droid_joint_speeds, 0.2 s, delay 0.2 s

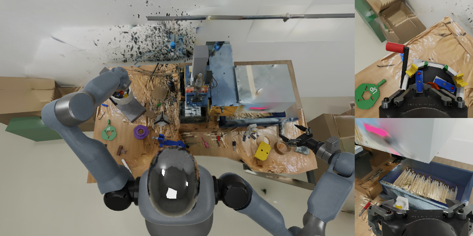R joints -120 39 108 93 37 -24 -76, 294 -572 282, 70 40 -60, 49 -87 -2, 103. L joints 99 71 -39 -94 148 0 -45, 550 350 232, 23 31 -92, 82 -57 1, 13. Camera -16 -15 1283, 36 1 -93, -1 -100 -1

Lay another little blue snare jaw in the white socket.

[0.00, 0.00, 0.00, 0.00, 0.00, 0.00, 0.00, 0.00, 0.00, 0.00, 0.00, 0.00, 0.00, 0.00, 0.00, 0.73]
